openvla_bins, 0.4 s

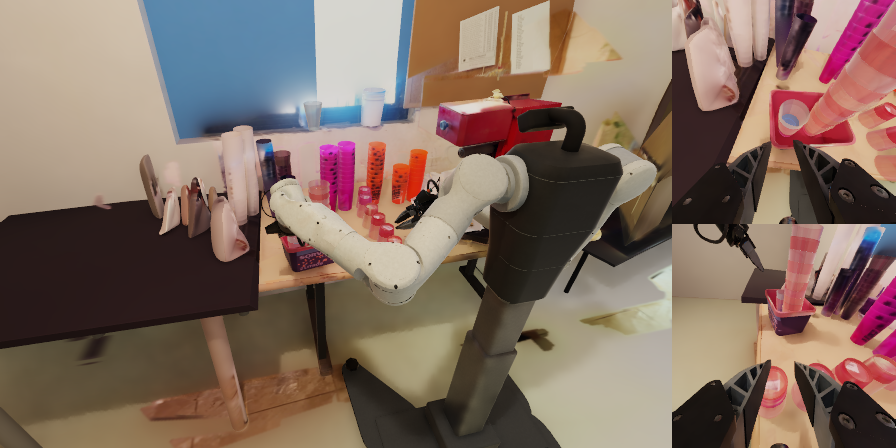R 226 3 1163, -86 44 27, -7 -62 78, 28. L -144 30 1045, -11 31 95, 93 -30 21, 28. Camera 788, 0 -84 -54

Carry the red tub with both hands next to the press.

77 133 127 133 120 118 89 119 142 135 111 119 118 90
